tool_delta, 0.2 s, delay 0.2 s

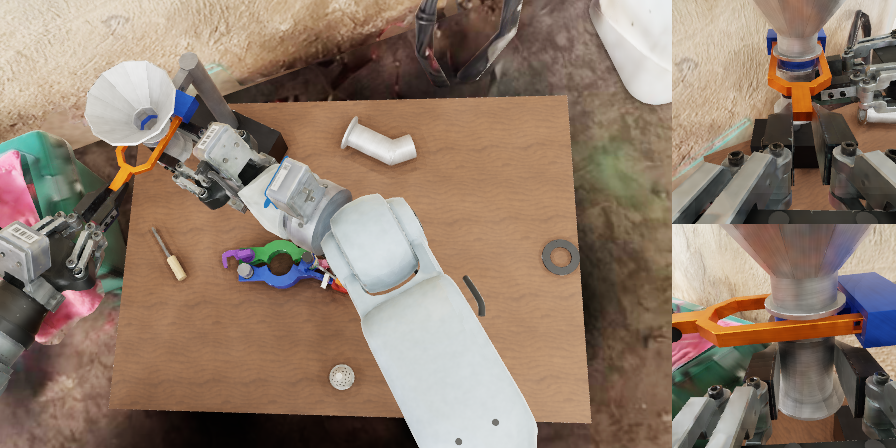R -279 669 293, -85 18 50, 51 3 86, 34. L -315 642 222, 46 25 85, 88 0 -47, 12. Camera 967, -11 96 26, 99 11 0

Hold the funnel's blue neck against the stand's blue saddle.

R500500500500500500486 L503500504500499501488
